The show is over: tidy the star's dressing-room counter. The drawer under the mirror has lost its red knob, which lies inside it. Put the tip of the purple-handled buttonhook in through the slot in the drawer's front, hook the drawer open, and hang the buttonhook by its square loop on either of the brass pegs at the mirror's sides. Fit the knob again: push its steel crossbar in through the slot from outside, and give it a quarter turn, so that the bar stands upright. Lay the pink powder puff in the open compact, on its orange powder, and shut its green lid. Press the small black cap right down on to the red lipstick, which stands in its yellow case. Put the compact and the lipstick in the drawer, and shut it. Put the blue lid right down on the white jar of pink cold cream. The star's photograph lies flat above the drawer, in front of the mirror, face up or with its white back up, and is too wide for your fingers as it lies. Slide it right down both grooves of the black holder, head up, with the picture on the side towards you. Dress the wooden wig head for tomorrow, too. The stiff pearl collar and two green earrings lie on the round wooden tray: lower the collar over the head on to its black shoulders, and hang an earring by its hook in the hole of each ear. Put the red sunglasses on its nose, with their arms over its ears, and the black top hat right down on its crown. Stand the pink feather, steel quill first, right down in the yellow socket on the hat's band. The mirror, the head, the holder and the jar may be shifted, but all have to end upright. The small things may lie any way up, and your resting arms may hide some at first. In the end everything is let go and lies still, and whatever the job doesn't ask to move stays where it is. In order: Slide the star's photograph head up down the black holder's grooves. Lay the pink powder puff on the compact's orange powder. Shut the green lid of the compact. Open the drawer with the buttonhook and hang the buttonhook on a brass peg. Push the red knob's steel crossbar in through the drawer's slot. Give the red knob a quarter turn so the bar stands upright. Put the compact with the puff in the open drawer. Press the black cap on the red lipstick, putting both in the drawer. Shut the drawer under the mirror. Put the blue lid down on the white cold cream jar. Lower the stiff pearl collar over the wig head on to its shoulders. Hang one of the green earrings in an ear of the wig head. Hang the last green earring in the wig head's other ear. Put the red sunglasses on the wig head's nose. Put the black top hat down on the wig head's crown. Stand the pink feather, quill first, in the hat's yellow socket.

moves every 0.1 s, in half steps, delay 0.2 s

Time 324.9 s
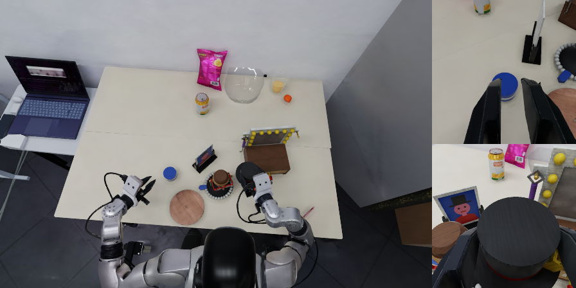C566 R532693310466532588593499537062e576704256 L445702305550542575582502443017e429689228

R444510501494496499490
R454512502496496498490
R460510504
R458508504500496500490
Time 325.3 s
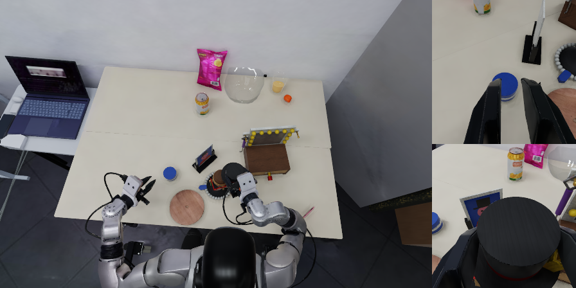C566 R520693310461534586591500541062e570701264 L445702305550542575582502443017e429689228

R466506505e481494518
R472504506e489490515
R474502504500498498490
R476504504
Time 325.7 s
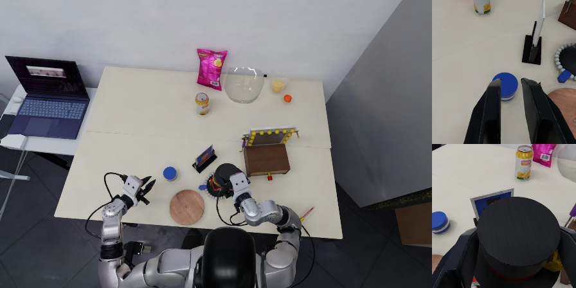C566 R514694310460535585590500543062e567702266 L445702305550542575582502443017e429689228

R476502504
R478502504
R478500504502498500490
R486500505
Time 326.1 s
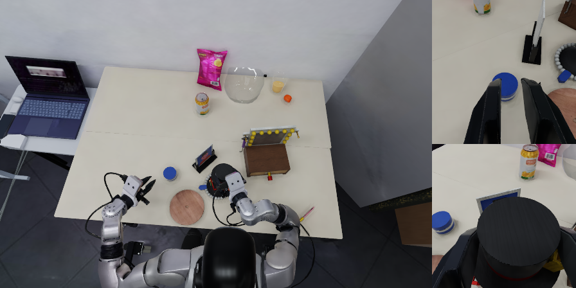C566 R511695310459536584590500544062e565701268 L445702305550542575582502443017e429689228

R490498505
R492498505
R494498505
R494498503
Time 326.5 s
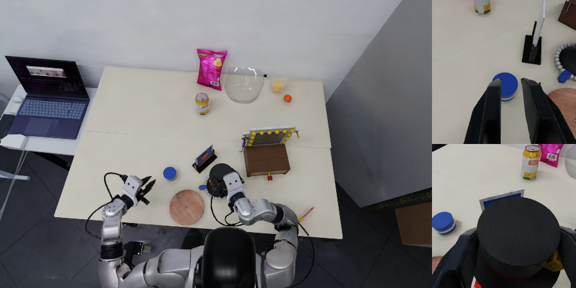C566 R510695310458535584590500545062e564701268 L445702305550542575582502443017e429689228

R494498503
R494498503
R496498502
hold
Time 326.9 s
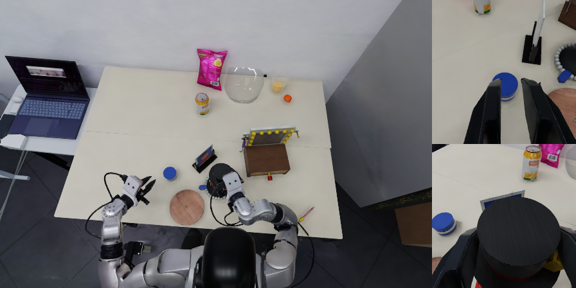C566 R509695310458535584589500545062e564701269 L445702305550542575582502443017e429689228

hold
hold
R502510500
R502518500
R502524500
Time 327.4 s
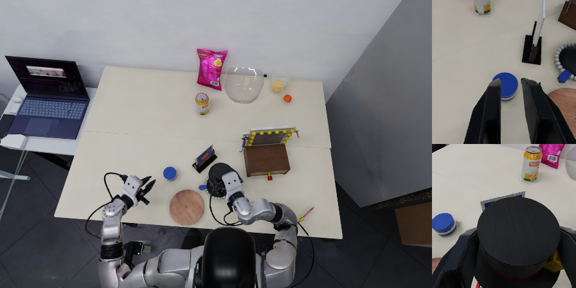C566 R509695311458535584589500545062e563701269 L445702305550542575582502443017e429689228

R500522500
R500522498
R500522498
R500520498
